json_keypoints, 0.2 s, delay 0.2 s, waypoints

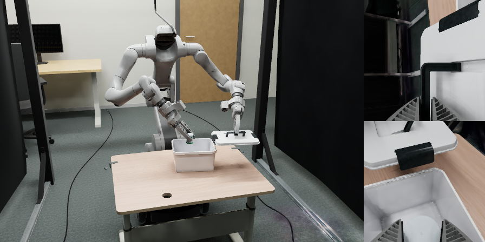R 490 43 182, 31 59 -74, 88 -47 -1, 47. L 579 278 222, 78 -31 -54, -54 8 -84, 13. Camera 2142 -414 904, -91 22 -34, 24 97 0
{"right": {"points": [452.6, -28.4, 271.6, 460.2, 58.4, 182.6, 519.1, 26.9, 182.0]}, "left": {"points": [484.6, 315.1, 286.6, 569.9, 279.6, 208.3, 587.6, 277.1, 235.5]}}

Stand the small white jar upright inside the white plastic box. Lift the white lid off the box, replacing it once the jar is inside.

{"right": {"points": [446.4, 4.2, 271.4, 471.7, 81.5, 182.5, 491.6, 71.7, 182.4]}, "left": {"points": [484.1, 314.7, 287.6, 572.8, 278.4, 214.8, 583.7, 276.9, 231.5]}}
